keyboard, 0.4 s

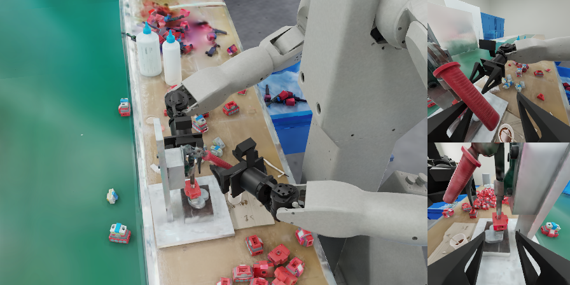R -64 920 823, 18 23 -96, -98 0 -19, 54. L 29 873 810, -62 18 76, 77 1 63, 72. Camera 1027, 0 71 71, 100 0 0

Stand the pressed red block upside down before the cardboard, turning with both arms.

R> d2 f5 s18 q1 x1 L> d24 r37 w4 x1
